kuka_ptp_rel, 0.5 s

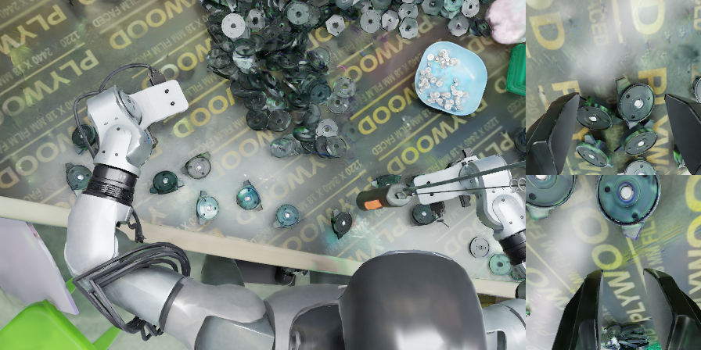R joints -34 -68 35 -10 -35 11 82, 241 -280 60, 7 -24 -97, 94 34 -2, 27. L joints -43 72 -31 10 -3 40 -72, 272 293 64, 10 -14 -98, -86 -52 -1, 64. Camera 130 207 874, 10 -15 -98, 9 -98 16

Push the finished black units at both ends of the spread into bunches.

R: PTP_REL {A1 -0.04, A2 0.09, A3 -0.06, A4 -0.09, A5 -0.04, A6 0.07, A7 0.15}
R: GRIP(27.1)
L: PTP_REL {A1 -0.18, A2 0.00, A3 -0.17, A4 0.27, A5 0.00, A6 -0.11, A7 -0.05}
L: GRIP(62.6)
